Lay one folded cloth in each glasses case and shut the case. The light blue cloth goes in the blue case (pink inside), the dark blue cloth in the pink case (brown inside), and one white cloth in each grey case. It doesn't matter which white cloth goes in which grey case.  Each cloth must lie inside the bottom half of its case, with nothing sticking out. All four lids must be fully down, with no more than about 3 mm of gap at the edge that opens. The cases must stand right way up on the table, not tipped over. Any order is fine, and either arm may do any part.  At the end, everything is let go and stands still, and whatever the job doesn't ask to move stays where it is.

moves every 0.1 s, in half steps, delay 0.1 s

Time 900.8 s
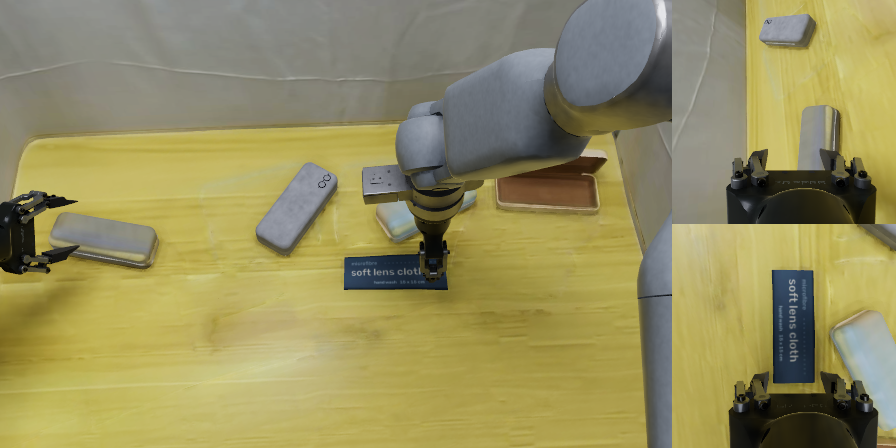C562 R536745367511599501500499600063e557593332 L410725373542570557496564424064e379650241

R503532497499500487500
R501524496498500491500
R501520498
R499518498
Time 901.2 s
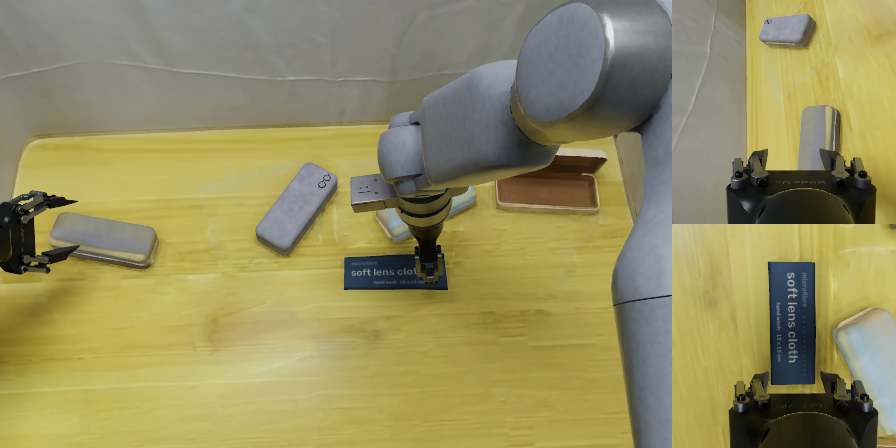C562 R537750366517599501500499600063e553597333 L410725373542570557496564424064e379650241

R501518496
R499518498
R499516498
R497516497
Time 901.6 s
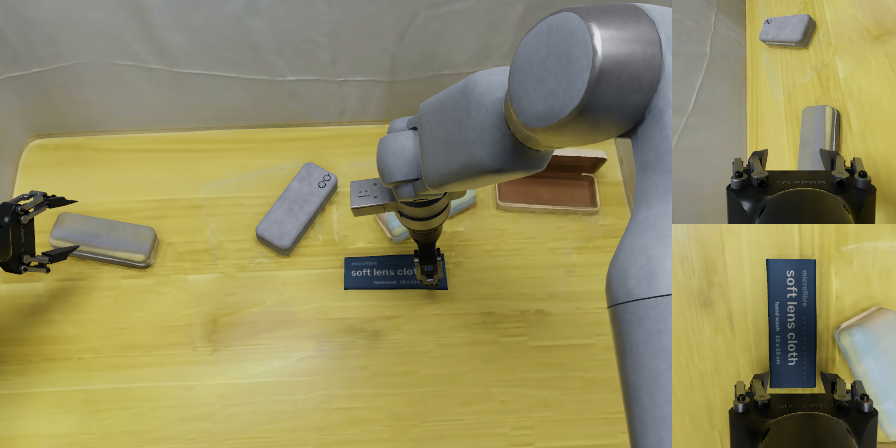C562 R537753366517598500500500600063e552599334 L410725373542570557496564424064e379650241

R497510497501500498474
R497506497500500500474
R497504497500500500480
R499504496500500500487
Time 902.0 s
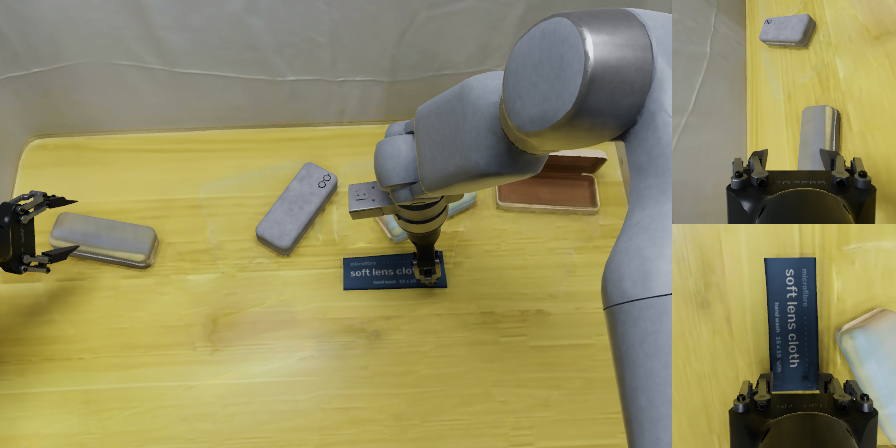C562 R537754366518598501500499600051e552601334 L410725373542570557496564424064e379650241

R499504496500500500487
R499504496498500499487
R499504496
R499504496
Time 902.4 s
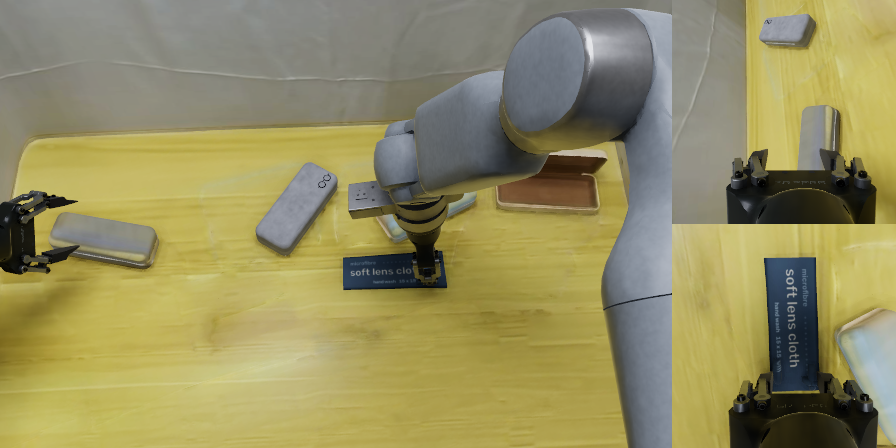C562 R537754367518598500501499600051e552601334 L410725373542570557496564424064e379650241

R499504496
R499504496
R501502496
R501502496
R499502496
R499504496
R501504496
R501502496
R501502496
R499502496
R499504496
R505470497
R511436499
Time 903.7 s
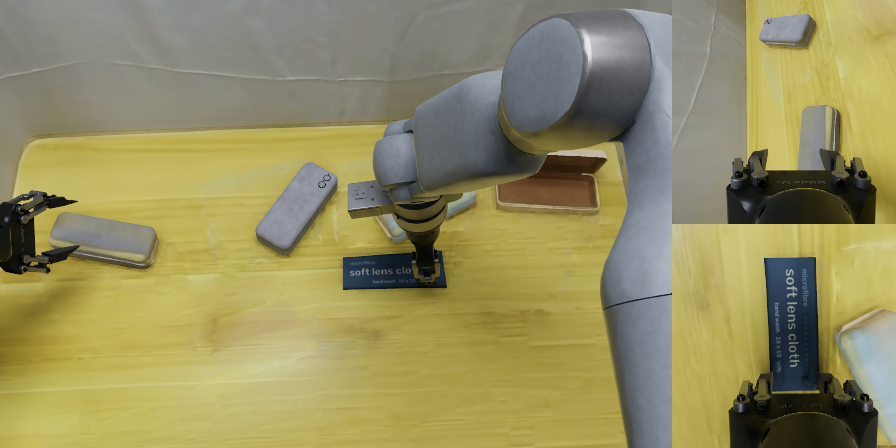C562 R537753366518598500501500600051e553597333 L410725373542570557496564424064e379650241

R521402508504500501490
R531392508
R548396506504502499490
R559402511506504500490
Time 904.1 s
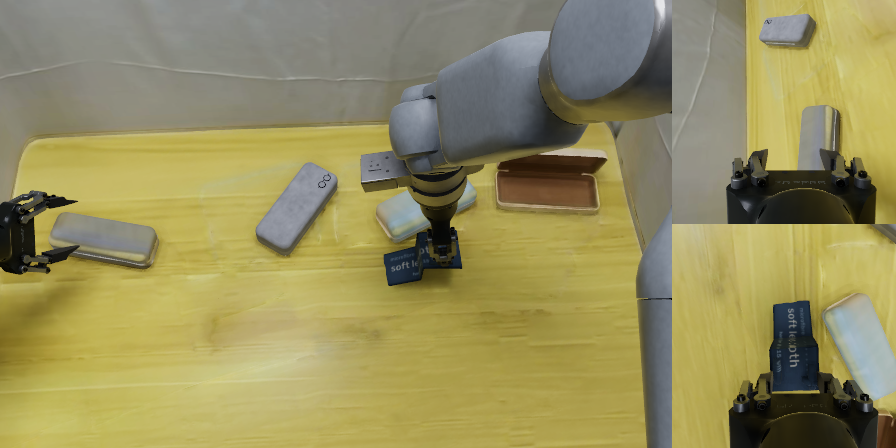C562 R543733368518598503501497600051e558584328 L410725373542570557496564424064e379650241

R568434510504504499490
R569460512504504501490e529462477
R572474509504504501490e528472480
R548482506
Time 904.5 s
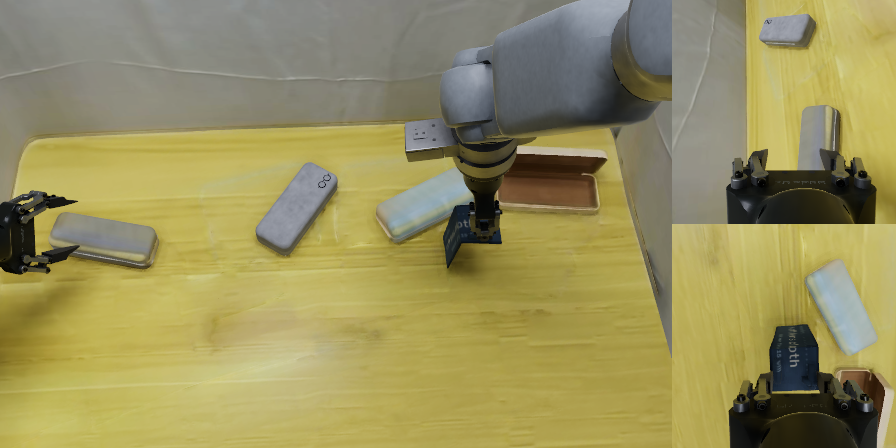C562 R556722371518598505504494600051e565574323 L410725373542570557496564424064e379650241

R546488508502502499490
R557490511504500499490
R575488514506504500490
R548492506
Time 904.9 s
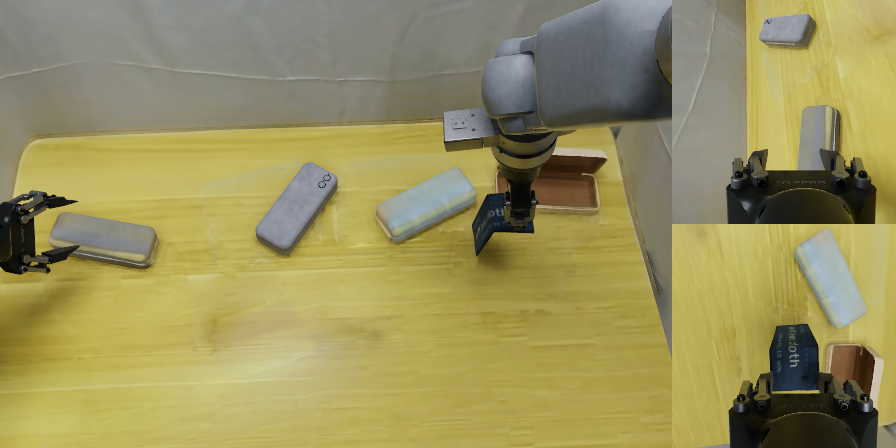C562 R567720374518598508505490599051e571572321 L410725373542570557496564424064e379650241

R546494508502502501490e548502492
R557494513504502499490e561504489
R573494515506506502490
R544494512
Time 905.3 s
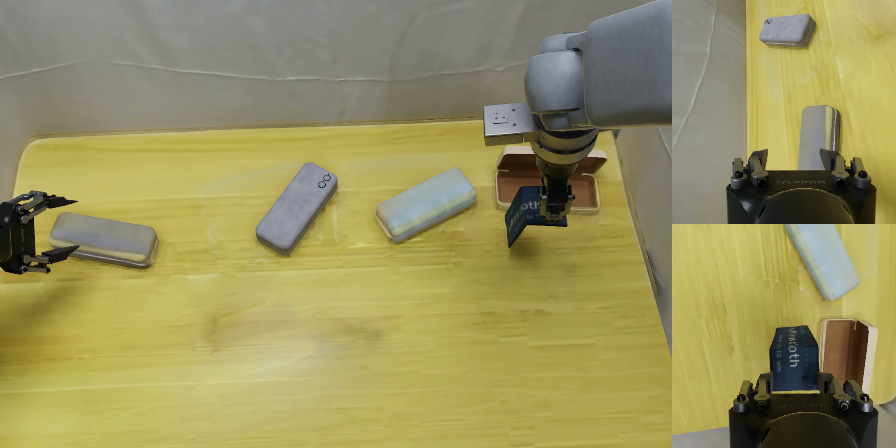C562 R578719376519598510506488599051e580572319 L410725373542570557496564424064e379650241

R548496513504502499490
R558498517506502500490e558510484
R572498517508504500490e575516481
R545500510506504502490
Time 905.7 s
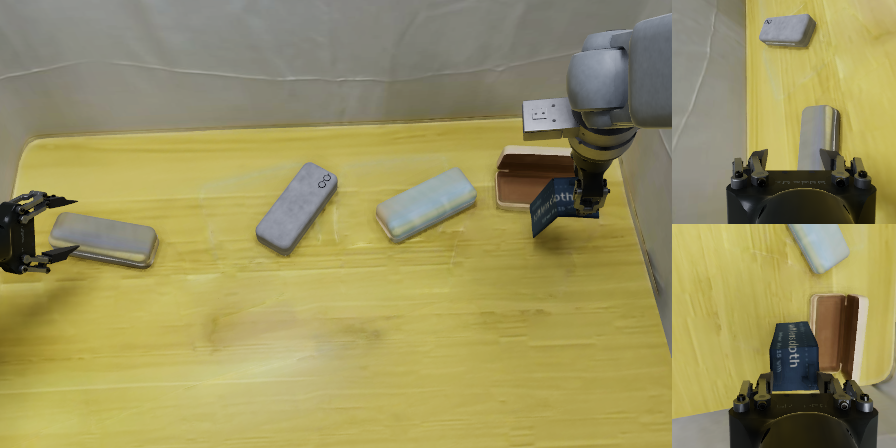C562 R590719378519597514508484598051e588573317 L410725373542570557496564424064e379650241

R532498511504502501490
R534498511504502501490
R539498510e550516484
R531500508502502499490e552520483
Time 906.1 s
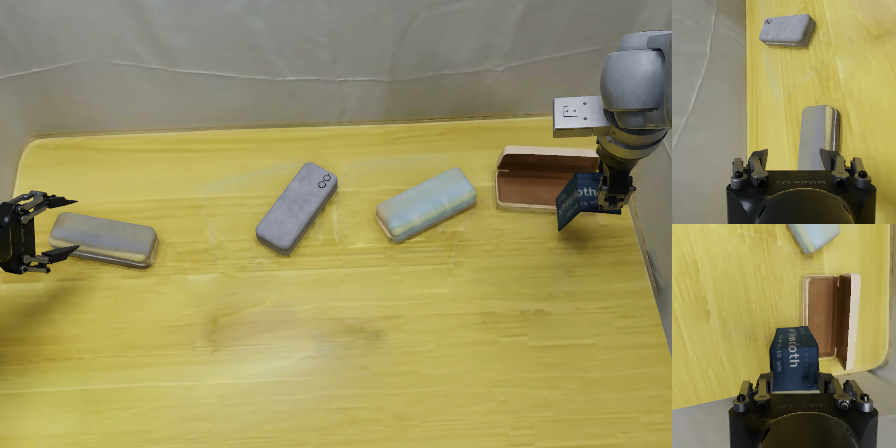C562 R597718380520597516509482598051e595575315 L410725373542570557496564424064e379650241

R517500507
R511498507503502503490
R513498505
R517500505
